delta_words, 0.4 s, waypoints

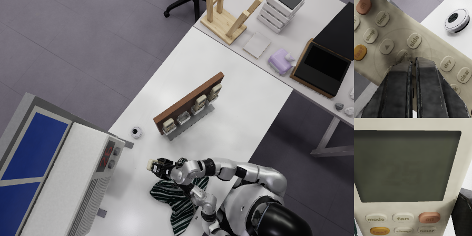R -81 890 -3, -62 76 21, 26 -6 96, 46. L -37 915 -16, -75 21 63, 58 66 47, 0. Camera 1089, 0 97 23, 100 0 0

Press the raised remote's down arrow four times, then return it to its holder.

R right 0 tipaway 0 close 46 L left 1 down 1 tipaway 0
